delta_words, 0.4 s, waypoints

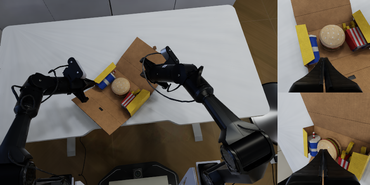R 13 713 348, -53 76 37, 61 65 -45, 0. L -189 715 309, 55 75 36, 54 1 -84, 0. Camera 854, -1 93 36, 100 1 0

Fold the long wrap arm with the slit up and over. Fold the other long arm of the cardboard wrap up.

R right 72 down 6 away 136 tipaway 10 ccw 9 tipleft 16 L left 43 down 34 near 140 tipnear 4 ccw 14 tipleft 4
